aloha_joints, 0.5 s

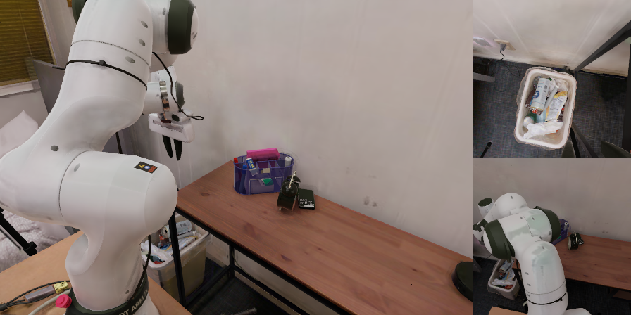R joints 29 36 12 -105 -17 141 91, 495 422 84, 7 3 -100, 9 -100 -2, 33. Camera -136 -374 616, 69 54 -48, 62 -79 0
[0.499, 0.620, 0.214, -1.828, -0.305, 2.461, 1.591, 0.37]

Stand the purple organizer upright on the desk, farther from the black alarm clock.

[0.520, 0.529, 0.175, -1.938, -0.376, 2.559, 1.628, 0.39]
